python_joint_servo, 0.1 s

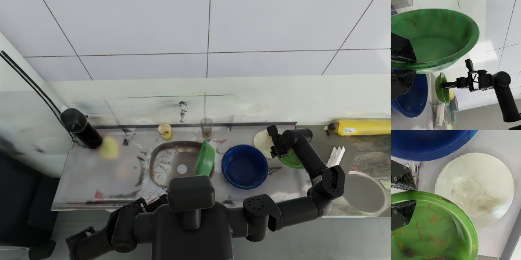R joints -59 -79 57 -96 -105 80 -40, 388 -523 151, 17 -29 -94, 16 -94 31, 16. L joints 21 57 -39 -133 5 -16 1, 242 -32 229, 48 -88 2, -86 -47 -22, 10. Camera -82 -21 1329, 50 -2 -87, -6 -100 -1
right.servo_j([-1.026, -1.376, 1.002, -1.675, -1.839, 1.394, -0.690])
right.gripper.move(0.016)
left.servo_j([0.372, 0.993, -0.678, -2.315, 0.086, -0.284, 0.014])
left.gripper.move(0.010)

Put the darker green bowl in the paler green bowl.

right.servo_j([-1.027, -1.372, 1.002, -1.672, -1.844, 1.390, -0.696])
right.gripper.move(0.000)
left.servo_j([0.181, 0.936, -0.736, -2.413, -0.045, -0.010, -0.200])
left.gripper.move(0.000)
